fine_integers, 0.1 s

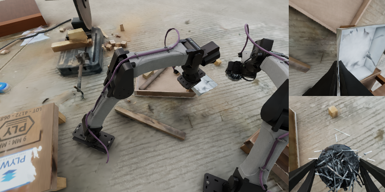R 570 -273 149, 55 8 -83, 14 -99 0, 85. L 354 -54 185, 27 -21 -94, 74 -57 35, 3. Camera -118 7 701, 53 20 -82, 36 -93 1
57014,-27255,14896,-29614,-2059,-8886,8490,35365,-5443,18536,25261,12399,2197,343

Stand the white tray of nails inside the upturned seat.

57013,-27249,14897,-29622,-2059,-8892,4351,37093,-1122,21318,24384,14608,2421,352
